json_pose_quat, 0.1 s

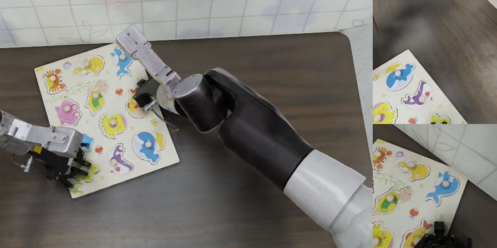R 584 78 17, 51 40 -76, 63 -78 1, 0. L 415 206 26, -20 -56 -80, -93 36 -1, 11. Camera 163 23 978, 32 -3 -95, -8 -100 0
{"right": {"position": [0.584, 0.078, 0.017], "rotation": [0.113, -0.884, -0.314, -0.327], "gripper": 0.000}, "left": {"position": [0.415, 0.206, 0.026], "rotation": [0.255, 0.538, -0.783, 0.182], "gripper": 0.011}}

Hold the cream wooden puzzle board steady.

{"right": {"position": [0.581, 0.078, 0.013], "rotation": [0.113, -0.886, -0.315, -0.321]}, "left": {"position": [0.414, 0.206, 0.023], "rotation": [0.255, 0.540, -0.782, 0.180], "gripper": 0.001}}
